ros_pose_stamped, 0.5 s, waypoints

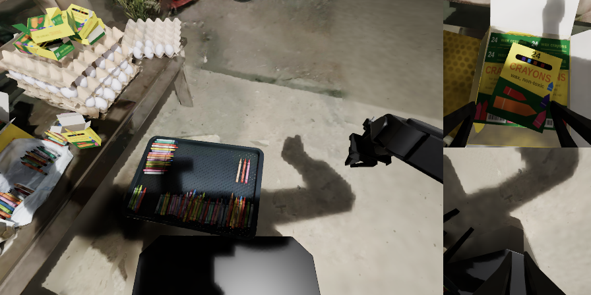R 487 -375 52, -4 6 -100, -36 -93 -4, 14. L 526 753 134, 10 57 -81, 98 -17 -1, 88. Base. Camera 219 24 596, 50 0 -86, 1 -100 1
right_pose: {position: {x: 0.4870, y: -0.3753, z: 0.0520}, orientation: {x: -0.982, y: 0.185, z: 0.026, w: 0.027}}
right_gripper: {position: 0.0137}
left_pose: {position: {x: 0.5263, y: 0.7527, z: 0.1335}, orientation: {x: -0.730, y: -0.612, z: -0.232, w: 0.198}}
left_gripper: {position: 0.0882}
base: {forward: 0.0000, left: 0.0000, turn_left: 0.000}

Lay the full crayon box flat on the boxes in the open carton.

right_pose: {position: {x: 0.4873, y: -0.3753, z: 0.0521}, orientation: {x: -0.982, y: 0.185, z: 0.025, w: 0.027}}
right_gripper: {position: 0.0133}
left_pose: {position: {x: 0.5217, y: 0.6956, z: 0.2021}, orientation: {x: -0.726, y: -0.605, z: -0.251, w: 0.208}}
left_gripper: {position: 0.0876}
